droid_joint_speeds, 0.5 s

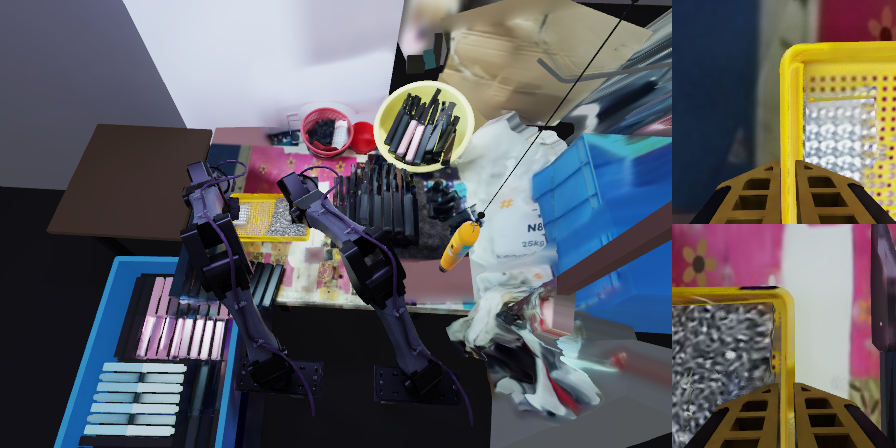R joints 38 135 106 -36 15 31, 458 139 44, 49 5 -87, 8 -100 -1, 4. L joints 28 126 93 -39 8 23, 438 380 40, 34 3 -94, 6 -100 -1, 4. Camera -86 27 1003, 47 3 -88, 6 -100 0

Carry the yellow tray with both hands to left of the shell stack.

[0.00, -0.02, -0.04, 0.05, 0.00, 0.00, 0.80, 0.00, 0.00, -0.01, 0.01, 0.00, -0.01, 0.77]
